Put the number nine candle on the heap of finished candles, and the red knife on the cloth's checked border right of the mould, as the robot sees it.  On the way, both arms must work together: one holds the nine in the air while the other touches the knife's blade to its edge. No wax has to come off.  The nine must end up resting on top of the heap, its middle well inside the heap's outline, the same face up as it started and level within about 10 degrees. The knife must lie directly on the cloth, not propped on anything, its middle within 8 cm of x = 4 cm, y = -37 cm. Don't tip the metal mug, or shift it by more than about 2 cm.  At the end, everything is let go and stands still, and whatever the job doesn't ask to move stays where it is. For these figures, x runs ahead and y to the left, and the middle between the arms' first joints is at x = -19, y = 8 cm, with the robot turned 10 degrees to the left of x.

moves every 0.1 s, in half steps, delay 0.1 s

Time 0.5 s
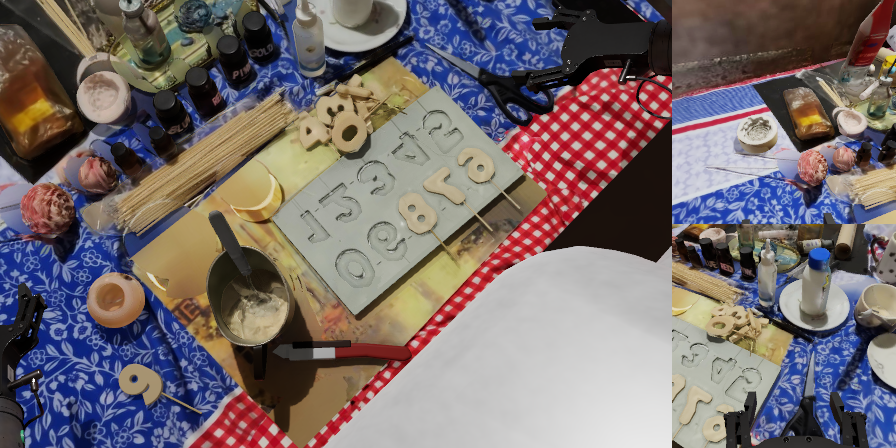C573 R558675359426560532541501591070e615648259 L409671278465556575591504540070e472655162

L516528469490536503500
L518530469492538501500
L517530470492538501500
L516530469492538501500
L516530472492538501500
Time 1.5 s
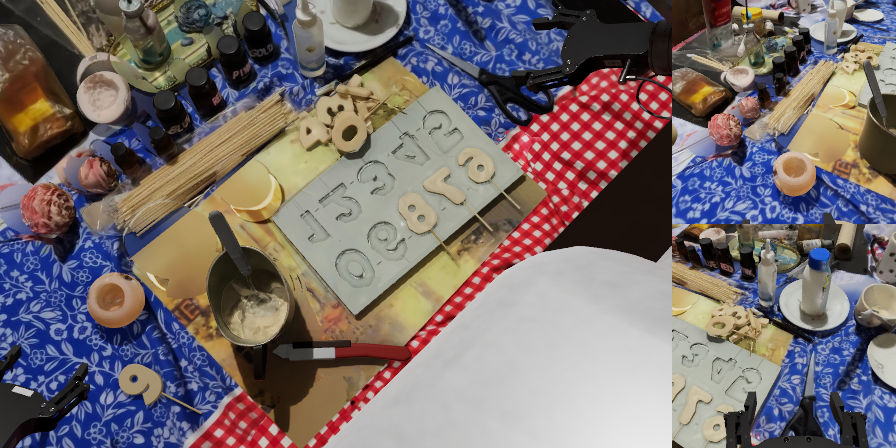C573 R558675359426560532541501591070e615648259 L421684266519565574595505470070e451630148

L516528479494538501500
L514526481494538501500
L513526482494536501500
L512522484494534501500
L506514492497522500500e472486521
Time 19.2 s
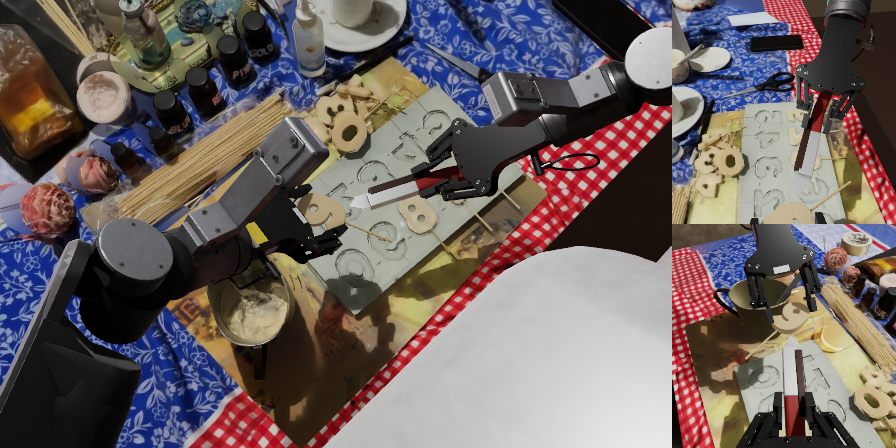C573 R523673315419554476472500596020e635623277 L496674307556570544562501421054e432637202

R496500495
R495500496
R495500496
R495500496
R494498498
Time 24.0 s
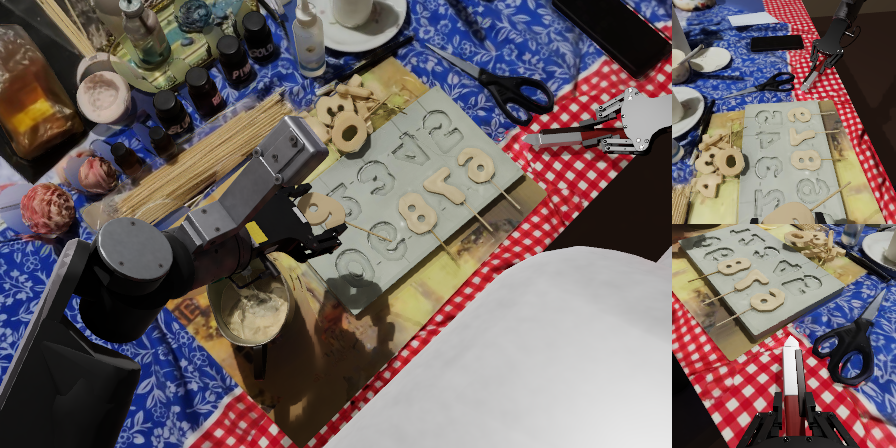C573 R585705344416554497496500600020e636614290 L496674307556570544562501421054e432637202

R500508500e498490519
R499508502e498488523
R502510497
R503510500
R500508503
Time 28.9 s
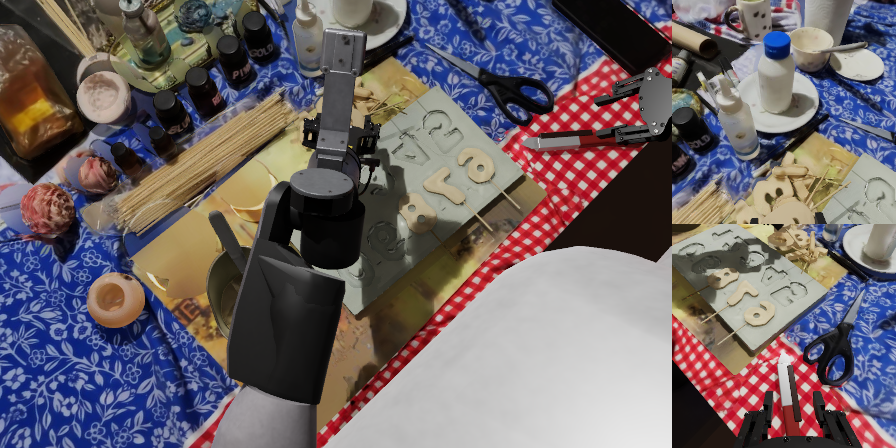C573 R585691344425566505507500600037e640599278 L502694344507571570600500490054e477662222

L494510511500496503490
L500508507
L502504504
hold
hold
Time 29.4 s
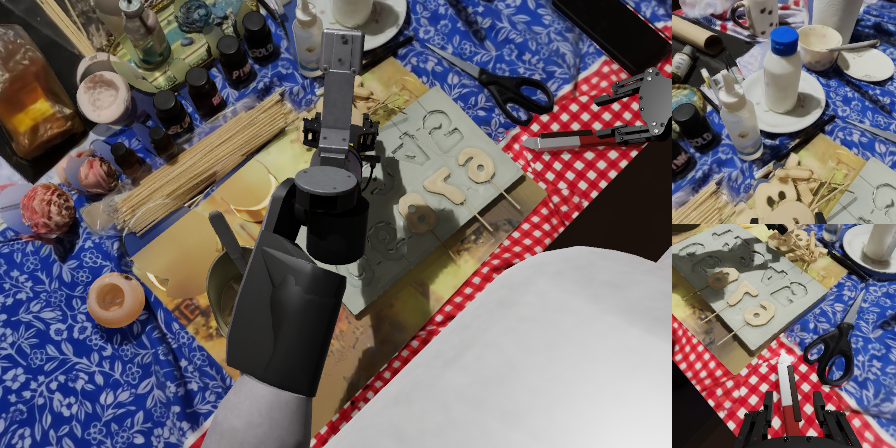C573 R585691344425566505507500600037e640599278 L502696346505571571600500493054e475661224

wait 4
L502504504
L502508507
L501508506
L501508506e482490511
L500510507e478488516
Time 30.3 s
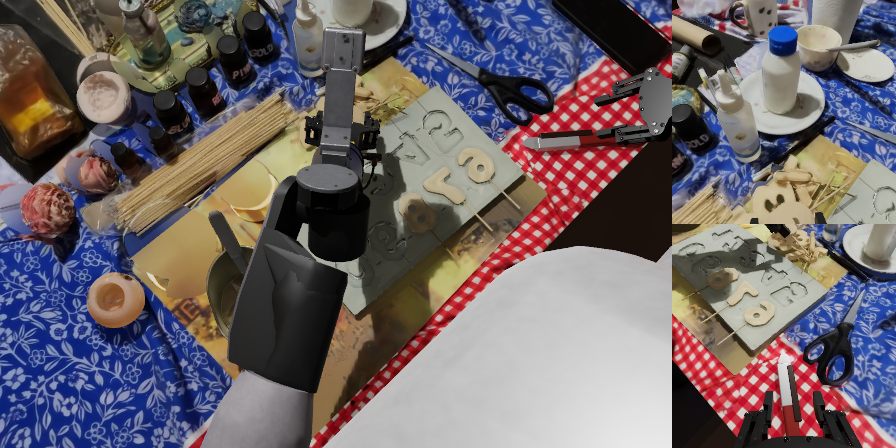C573 R585691344425566505507500600037e640599278 L503698347506570571600499493054e475660225

L494508505
L494508501
L498510499
L498512499e482492507
L498512499e480490507
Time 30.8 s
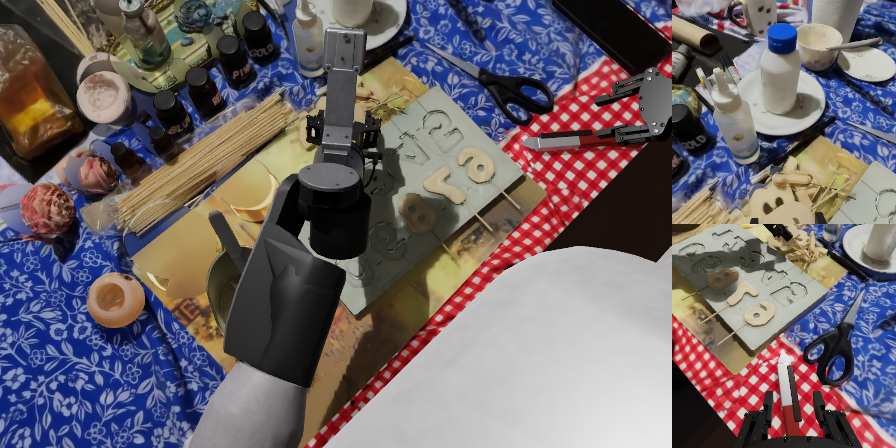C573 R585691344425566505507500600037e640599278 L503699348506570571600499493054e472659226

L492508501
L496508499
L497510498
L500500500
hold
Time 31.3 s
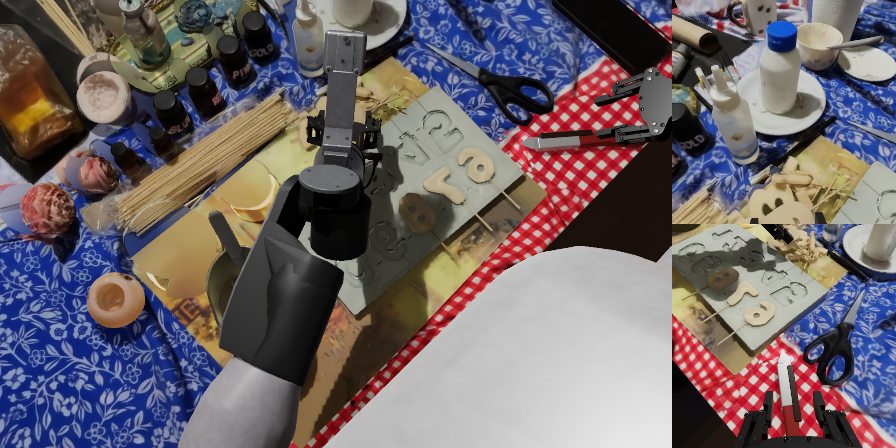C573 R585691344425566505507500600037e640599278 L503700349505570571600500493054e470658227

hold
hold
hold
L497502500501500498517
L499502502501500498517
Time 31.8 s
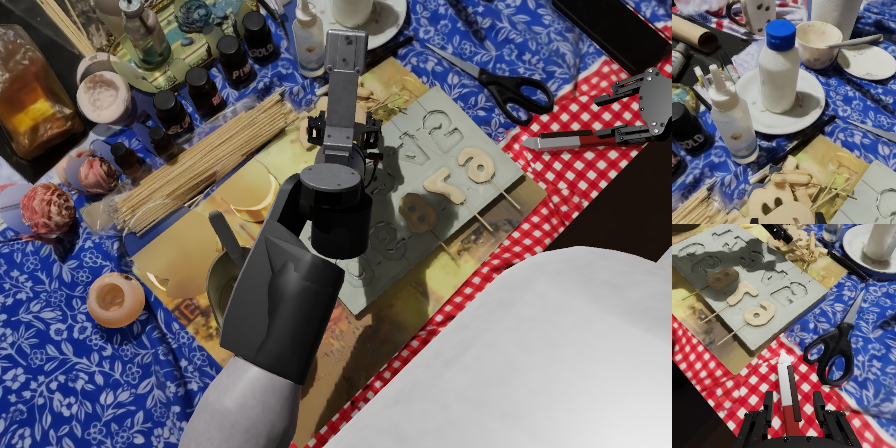C573 R585691344425566505507500600037e640599278 L503700349506570571600500492056e470658227

L498502499500500500512
hold
hold
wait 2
L500488497
L498476496
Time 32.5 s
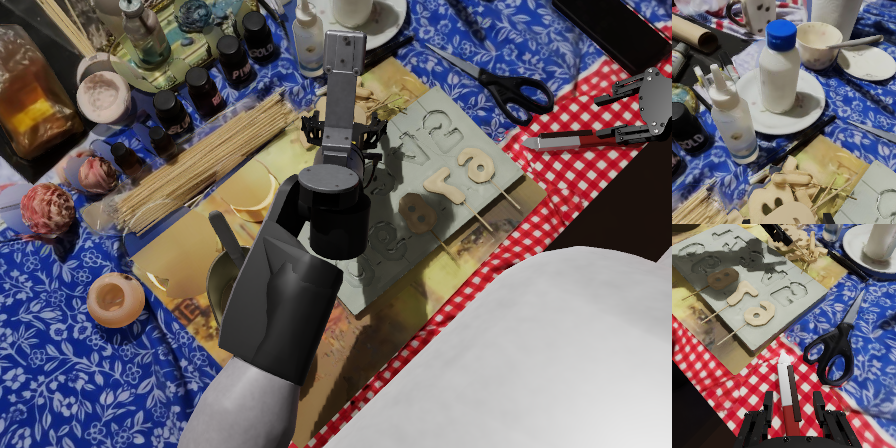C573 R585691344425566505507500600037e640599278 L503700348506570571600500492070e470658227

L498450479
L497434460
L499428452e479504472
L499432452e476502475
L495458474
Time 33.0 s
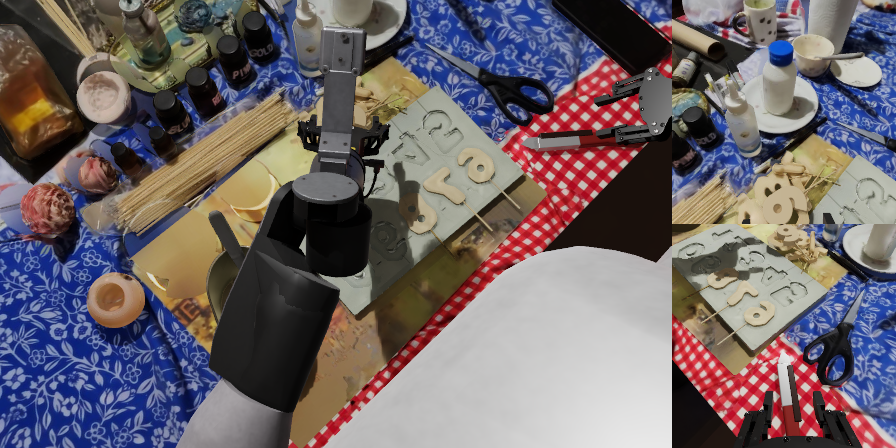C573 R585691344425566505507500600037e640599278 L502687340506571571600499493070e468659223

L500484493
hold
hold
hold
hold
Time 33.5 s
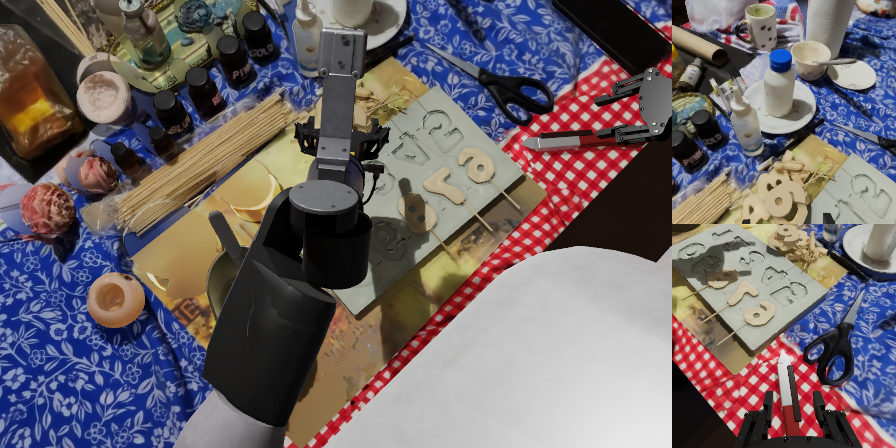C573 R585691344425566505507500600037e640599278 L502683338506570571600500492070e466659222

hold
hold
hold
hold
hold
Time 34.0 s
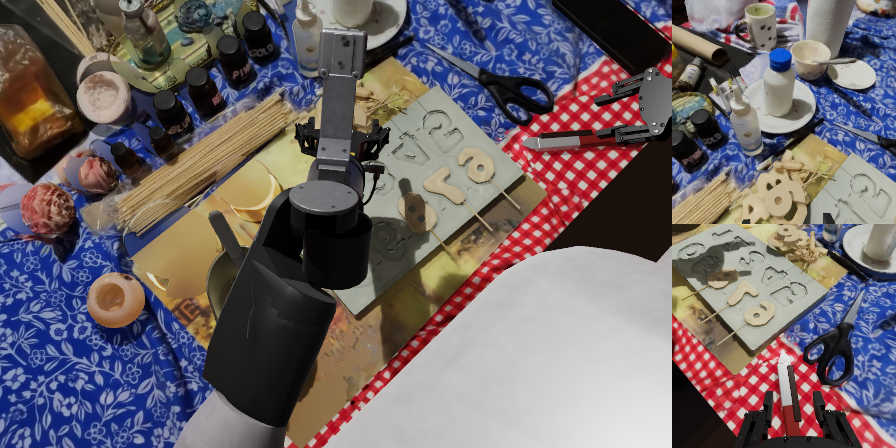C573 R585691344425566505507500600037e640599278 L502683338506570571600500492070e466659221

hold
hold
hold
hold
hold
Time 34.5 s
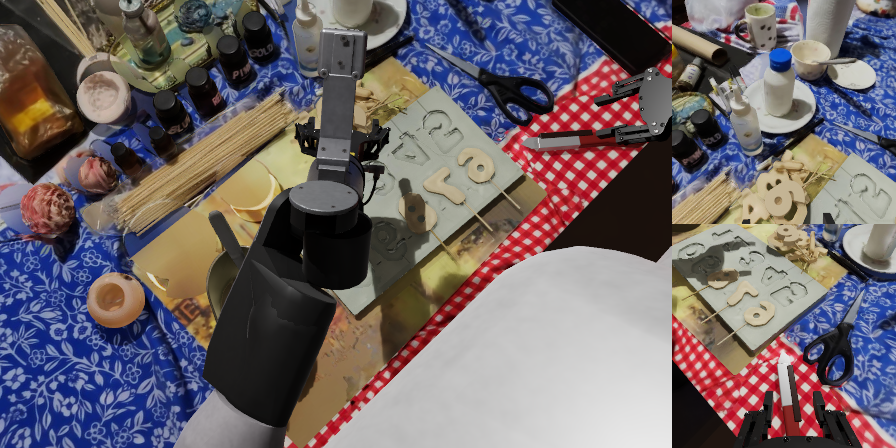C573 R585691344425566505507500600037e640599278 L502683338506570571600500492070e466659221

done
